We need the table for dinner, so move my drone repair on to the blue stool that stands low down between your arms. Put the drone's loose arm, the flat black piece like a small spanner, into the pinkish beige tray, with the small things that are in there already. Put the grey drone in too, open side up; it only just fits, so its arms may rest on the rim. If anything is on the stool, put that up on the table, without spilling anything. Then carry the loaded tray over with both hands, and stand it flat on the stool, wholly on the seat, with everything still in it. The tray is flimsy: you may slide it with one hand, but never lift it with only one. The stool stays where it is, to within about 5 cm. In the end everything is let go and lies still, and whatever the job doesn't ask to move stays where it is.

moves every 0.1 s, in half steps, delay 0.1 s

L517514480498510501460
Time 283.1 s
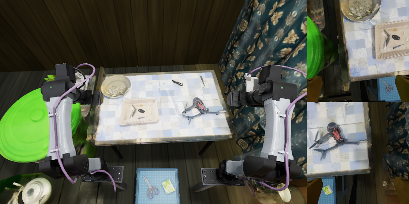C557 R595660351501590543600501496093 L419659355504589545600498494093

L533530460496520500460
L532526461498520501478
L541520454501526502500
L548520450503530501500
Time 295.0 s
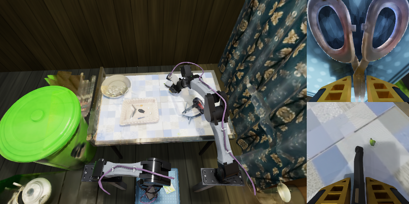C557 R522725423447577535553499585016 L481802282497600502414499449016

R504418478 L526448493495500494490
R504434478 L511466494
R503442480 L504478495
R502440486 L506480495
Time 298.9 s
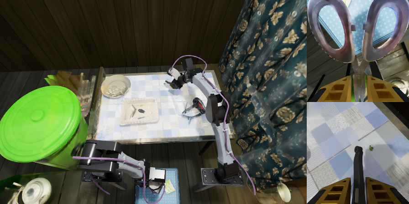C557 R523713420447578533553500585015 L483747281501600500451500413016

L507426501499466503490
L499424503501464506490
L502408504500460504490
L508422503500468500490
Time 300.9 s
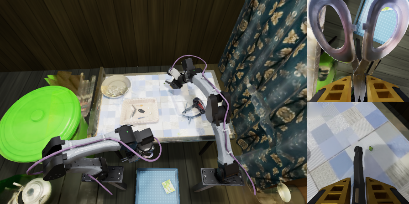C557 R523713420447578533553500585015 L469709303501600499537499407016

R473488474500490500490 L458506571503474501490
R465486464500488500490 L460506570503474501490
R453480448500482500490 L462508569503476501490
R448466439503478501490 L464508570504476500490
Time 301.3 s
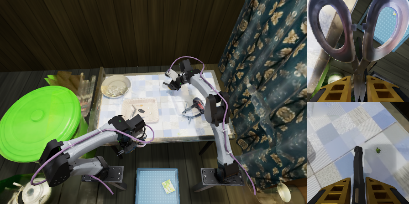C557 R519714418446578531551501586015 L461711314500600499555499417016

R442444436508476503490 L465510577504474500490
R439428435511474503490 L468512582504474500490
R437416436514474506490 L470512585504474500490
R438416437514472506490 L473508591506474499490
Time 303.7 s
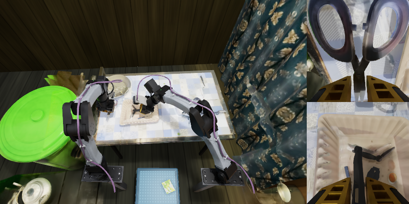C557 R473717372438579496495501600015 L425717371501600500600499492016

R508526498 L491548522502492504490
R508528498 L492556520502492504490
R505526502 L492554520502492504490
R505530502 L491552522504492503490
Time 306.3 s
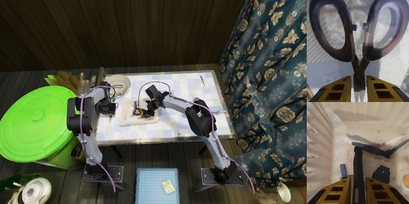C557 R473728371437578496493500600015 L424732373501600500600499497016

hold
hold
hold
L500500500500500500521
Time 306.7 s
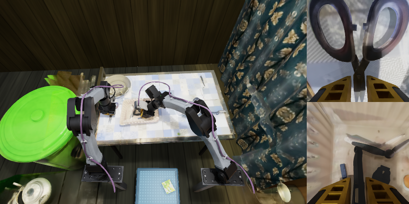C557 R473728371437578496493500600015 L424731374501600500600499497016

L500500500500500500521
L500500500500502500517
hold
hold
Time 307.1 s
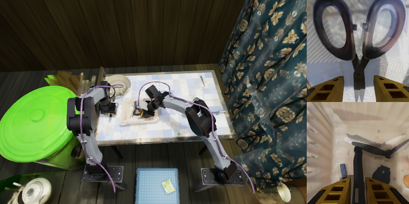C557 R473728371437578496493500600015 L424731374500600500600500497035

hold
L499474498
L501450497
L502422495
L502402486
L502388478
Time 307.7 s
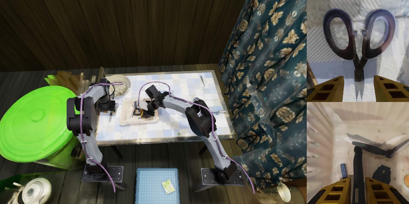C557 R473728371438578496493500600015 L424726376500600501600500497035

L502408474
R500498500500500500521 L518426448498512501500
R500498500501500502521 L533446420496522500500
R501498502501500502517 L543454401494530501500
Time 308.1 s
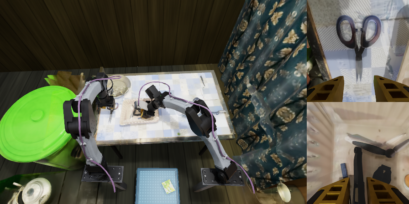C557 R473728371438578496493500600026 L424715376500600503600500497035

L555466393494536501500
L557480394494540501500
L555490393496540500500
L538492417496532500500
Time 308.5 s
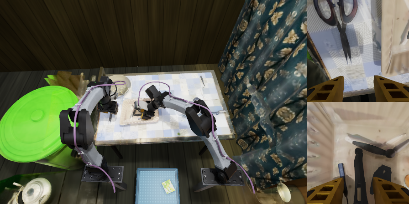C557 R473728371438578495493500600035 L432711363500600503598500482035

L537492420497532499500
L542492420498534501500
L550496402497538499500
R500498504 L539494423499532498500
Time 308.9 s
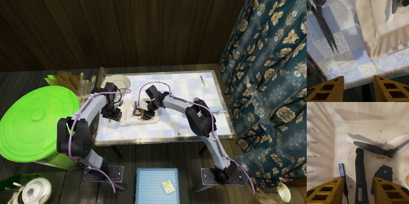C557 R473728371437578495493501600035 L438710353500600502595500468035

R500488504 L534494422499530498540
R499478503 L537496415497532499540
R499468503 L547500399496538500534
R500466504 L534498417496530500515
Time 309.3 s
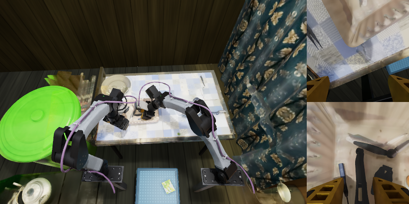C557 R473728371437578495493501600035 L445709344501600504589501454078

R502452504 L529498417496528500508
R504436503 L531500412496528500500
R504422503502502499500 L539502397494534501500
R503420505 L526502415494522501500
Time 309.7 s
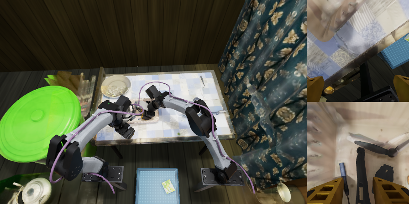C557 R474728370438578493493503600035 L452708334502600505579501439089

R503406510508504503500 L520502417494520501500
R507394510508506503500 L522504412495520503500
R510380511509506504500 L531504396495528503500
R506386512509506504500 L517504417495518503500
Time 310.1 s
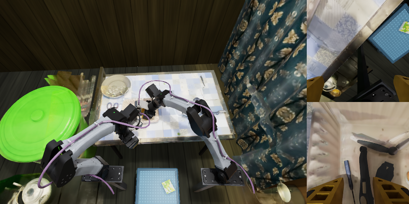C557 R475725369439579492493505600035 L459708324504600504569501427089

R523398513511512503500 L513504421495516503500
R540414511507516501500 L514506418495518503500
R556426509506522499500 L523504405495526503500
R548438511505520497500 L510504423496518505500
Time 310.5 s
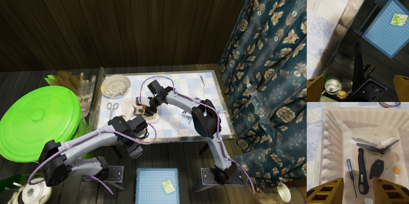C557 R478717370438578495496503600035 L466707313505600504557500418089

R548444514507522496500 L507504427496514505500
R549446515508522498500 L512504424497516504500
R558448513508524498500 L522504412497524504500
R543442518512520501500 L513502434497516504500
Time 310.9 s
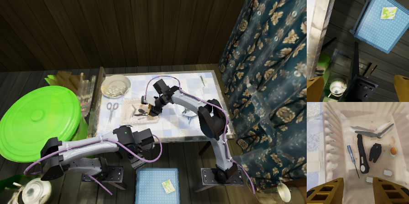C557 R485715370440580497503506600035 L471707303505600502547500412089

R542440525514522502500 L516500440499516503500
R542442524516522501500 L528496436500518500500
R553446520513524500500 L540492421499526498500
R542446524514520502500 L530494441498518496500
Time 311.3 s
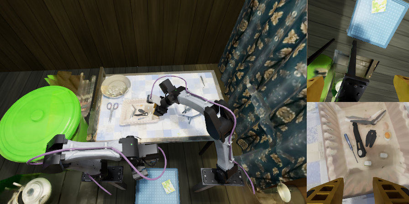C557 R494714370442582502513507599035 L476708290503600501532500405089

R545446526514522502500 L534496444500518496500
R549448524514524502500 L538498438499522494500
R559450519513526500500 L547498421499530494500
R568448523513530500539 L552508423499532494500
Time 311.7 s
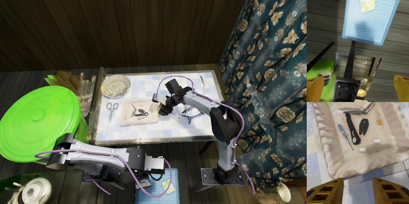C557 R502713370444582507522507597035 L481708281502600501519500402089

R575448527515532499539 L557518428499536494500
R561452527515526499519 L546520445499530494500
R565454525514528497500 L546532454498536492500
R570458522512528498500 L546544458497542490500
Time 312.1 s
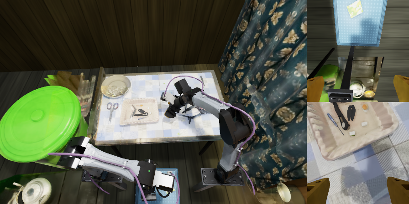C557 R514711372446583514534506594074 L488712271502600501503501400089

R562460520512526498500 L542538464498540492500
R563460521512526498500 L539552471498542492500
R561460522514526497500 L535562482496544493500
R562464520512526496500 L533568485496544493500
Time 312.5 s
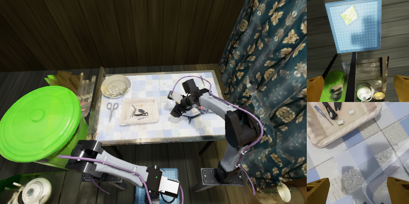C557 R523711372449584518543506590074 L494718268503600500490501401089

R563464521512526496500 L524582494497544495500
R563466521512526496500 L518588500496544497500
R564470519512526496500 L519592506496542497500
R549468517513520495500 L513570504495534496500
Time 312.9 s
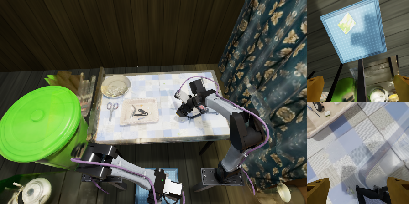C557 R534711373453585523553506584074 L500732268504600500469501405089

R549468520513520495500 L514568502495534496500
R551468521513522495500 L517572502495536494500
R562472520513524495500 L516588505494540497500
R550470519513522495500 L506572503495534498500
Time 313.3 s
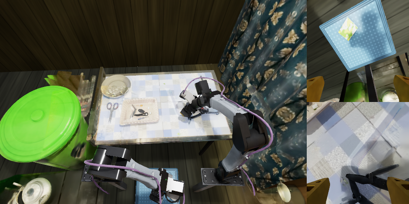C557 R541712373456586526560506580074 L504743270506600500456502410089

R550472519513520495500 L507568501493534499500
R551474521512522494500 L512570498492538497500
R562476520511524494500 L516584501492540497500
R553474520511522494500 L510566497490532498500
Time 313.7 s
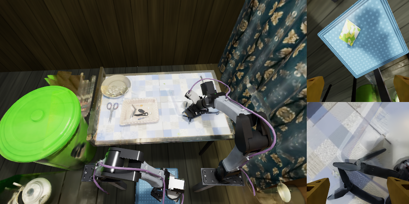C557 R549714374460587529567506574074 L506755273505600500443503418089

R552476518512520494500 L520562494489534497500
R552478518512522494500 L529562491487536493500
R561480518512524494500 L533576494488540495500
R550476519512520494500 L521558493489534497500
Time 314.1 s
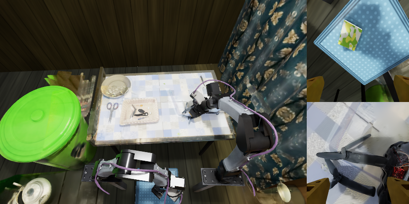C557 R556716374463588531572506569074 L508765274504600499434502425089

R549476520512520494500 L521558493489534497500
R544476520512518494500 L525558492488536495500
R546478519512518494500 L525564492488534495500
R543478518512518494500 L514558493490532498500
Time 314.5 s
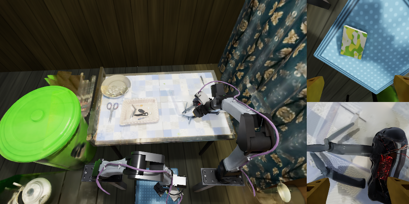C557 R563718374467588533578506562074 L512777277504600498423502437089

R532474517512514494500 L506536490490526498500
R527474517512512494500 L509528486489522497500
R528472519512512494500 L507524487488520499500
R530474518511512494500 L504528487488518499500
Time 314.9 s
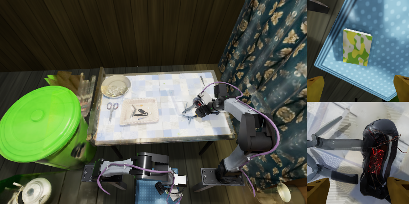C557 R567719375468588535580506559074 L514784278505600498417503444089

R527476517510512493500 L498526488489516501500
R524476517510512493500 L495522487489514501500
R522478516510510493500 L495522487489514501500
R523480515510510493500 L498520488489514501500
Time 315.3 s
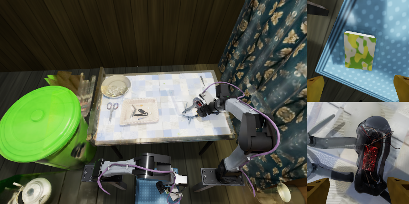C557 R569719375469588536582505557074 L516788278505600497414503450089

R525480514510512493500 L495520487490512503500
R521480514510510493500 L494516485490510503500
R517478516510508493500 L492510484490508503500
R515476517510508493500 L490506485488508504500
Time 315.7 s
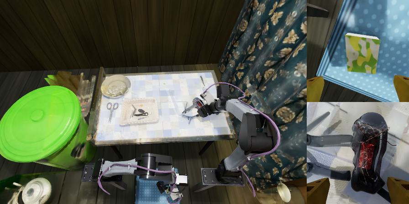C557 R571720375470588536583505555074 L517790278505600497412503452089

R515476515510508493500 L487506484488506504500
R515476515508508494500 L487506484488506504500
R515476515509508495500 L485506485490506503500
R512476514509506495500 L486506487490504503500
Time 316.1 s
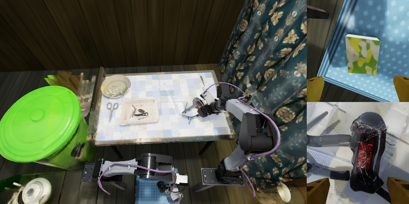C557 R571720375472589537584504554074 L517790278505600496411503454089

R509476513509504495500 L488504490495502503500
R504480512508502498500 L488504495
R502486508 L488502499
R498494505 L488502499
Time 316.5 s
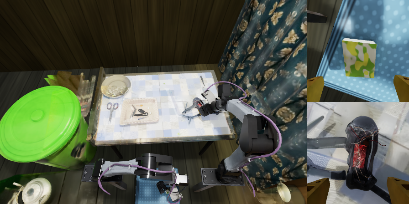C557 R573717376474588540585501553074 L517791277505600492411501455089

R498496505 L491502500
R500496504 L496500500
R499496503
R499496503
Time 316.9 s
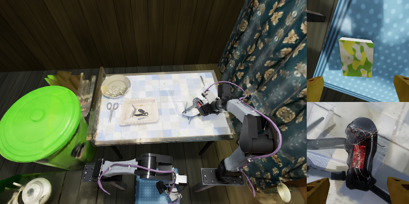C557 R573717376474588540585501552074 L516791277504600492411500455089

R499496503
R500496504
R499496503
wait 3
L499516503500502500500
L500532504
L502552504
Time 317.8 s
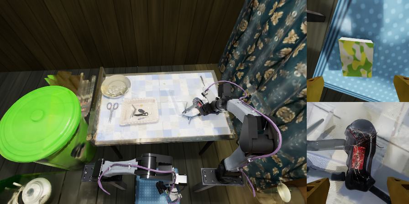C557 R573717377474587541585500552074 L515792277504600492411500455089

L512560501501504497500
R493522508 L527550500499504494500
R490544519 L535540498499504489500
R486562525 L535530498499504489500
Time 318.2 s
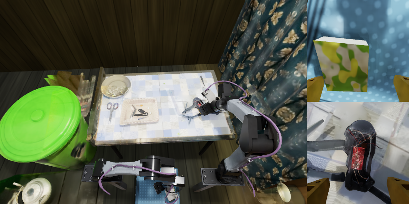C557 R573716378474587542585500552074 L513801277500600493411497455089

R481584524 L522536495499504494500
R481588516491500500500 L519522497
R477578512493500499500 L525508496499504494500
R482560505493500499500 L528498497498504492500
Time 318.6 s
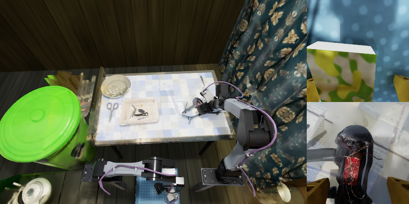C557 R572723383474586544585499552074 L513806277501600493411497455089

R487548498493500499500 L526496498498504492500
R493544490490500498500 L523496497499502494500
R494542488490500498500 L523496497499502494500
R493544486488500499500 L521498496499502494500
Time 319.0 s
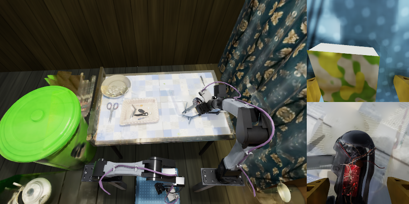C557 R571724385474585546585498552074 L514806277502600493410498456089

R492544484488500499500 L514498497
R493540483488500499500 L506500499499502498460
R494526485492500497500 L502500499500500500460
R498516488 L500500500500500500460
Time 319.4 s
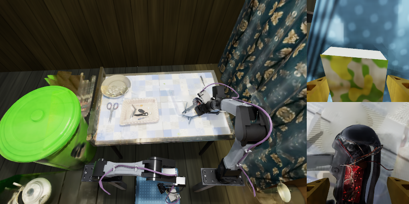C557 R570727384473586543585500553074 L516806277504600493410500457070

R501508493 L497500499498500501460
R502506495 L497500499498500501460
R501504497 L497500499500500500460
hold
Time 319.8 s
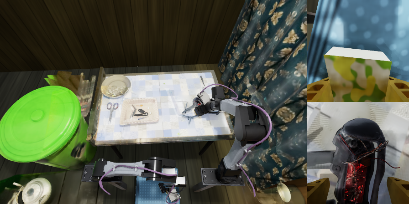C557 R570729383474587542585500552074 L517806277504600492410501457056

R502502499500500500460
R500500500500500500460
R500500500500500500460
R500500500500500500460
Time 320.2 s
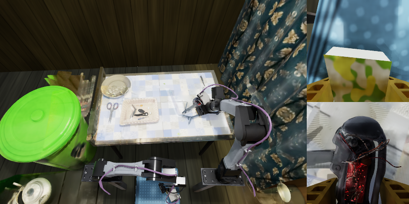C557 R570729383474587541585500552050 L517806276505600492410501457056

R500500500500500500460
R500500500500500500460 L496500500
R500478500 L496484500
R500456500 L496470500
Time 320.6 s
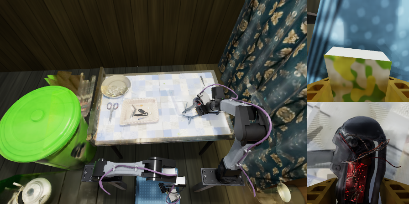C557 R570729383474587541585500552050 L517806276505600492410501457056

R501422497 L498444501
R502390499 L503418501
R501374502 L518408500
R500370504507500501490 L529412499
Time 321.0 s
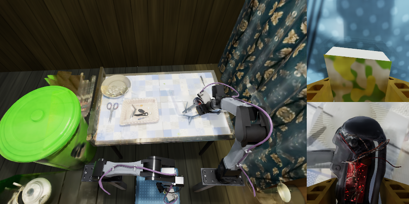C557 R570727382475589538585502552050 L512803277502600492410498457056

R499404498 L522438500
R500438491 L507462501
R501456488 L498476501
R499456494 L500476500
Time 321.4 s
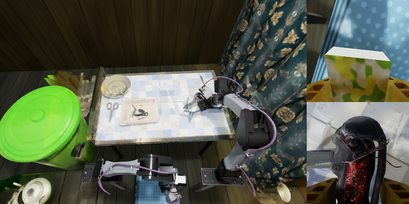C557 R570716384475588540585501552050 L516795277506600492410502457056

R500454500 L503476501
R499452503507500501490 L503476501
R500454504509500500490 L505478502
R500464504507500501490 L509480500
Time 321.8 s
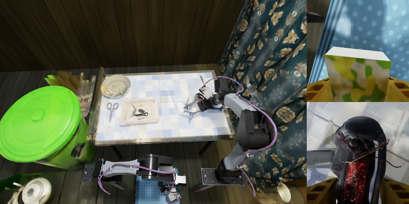C557 R570715382475589538585502552050 L515795277504600492410500457056

R499482503 L509490500
L502498499
R499508498
R500506500
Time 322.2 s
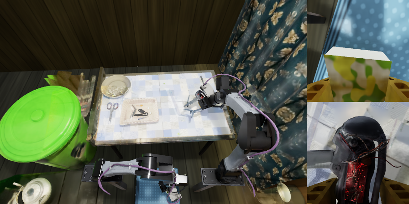C557 R570710383475587542585500552050 L516792277504600492410501457056

R500506500
R500506500
R501506502
R498506501
R498504501
R498506501
R501504502
R501504502 L494474510500498500490
R498504501 L487446518500496500490
R498504501 L484440517
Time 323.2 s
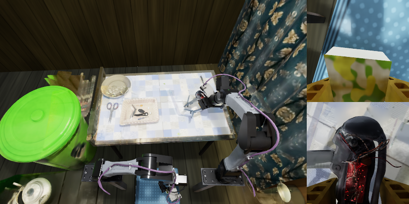C557 R570710383475587541585500552050 L515791277504600492410500457056

R498504501 L490426521500496500490
R500504500 L490422523500496500490
R498504501 L474418527501496502490
R500504500 L474434523
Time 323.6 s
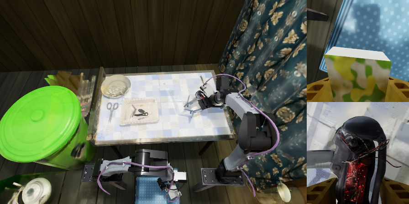C557 R570710383475587541585500552050 L514780279505600492411501454056

L474434525499498503490
L473432525500498504490
L466420526
L474432523500500504490
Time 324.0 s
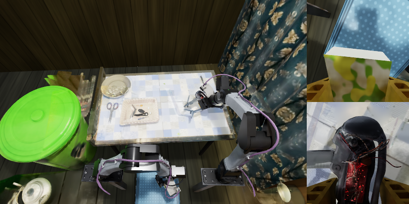C557 R570710383475588541585500552050 L512770282506600493413502452056

L473432521
L465434523500500504490
L457424525499500507490
L465436520
